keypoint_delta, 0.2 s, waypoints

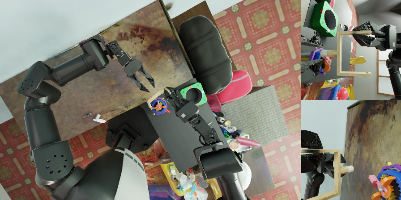R 75 568 -14, -56 51 65, -76 0 -65, 7. L 2 643 -10, 63 26 -73, -76 0 -65, 27. Camera 819, 0 99 -11, 100 0 0

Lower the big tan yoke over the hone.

R501501500493500495504500504 L496498504503501503496501497
